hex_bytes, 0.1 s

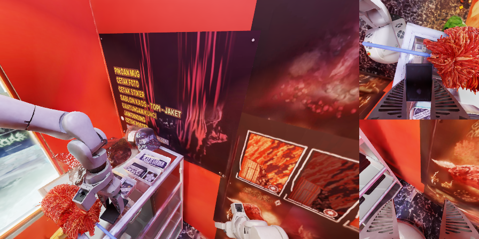R 250 857 381, -1 88 48, 100 2 -1, 119. L -272 610 335, 0 100 1, -95 -1 31, 61. Base. Camera 644, 0 50 87, 100 0 0

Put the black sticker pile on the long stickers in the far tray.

8008008008008008000258127EE76D800800800857800800800
